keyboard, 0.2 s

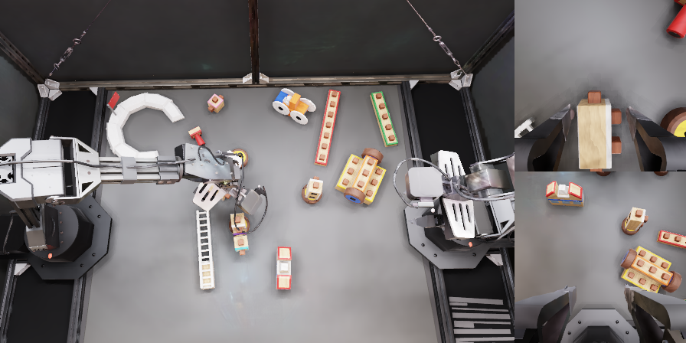R 290 690 156, -43 90 -1, -2 0 100, 50. L -123 905 266, -22 97 14, 53 0 85, 56. Camera 925, -1 95 31, 100 1 0

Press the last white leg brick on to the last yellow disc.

L> r1
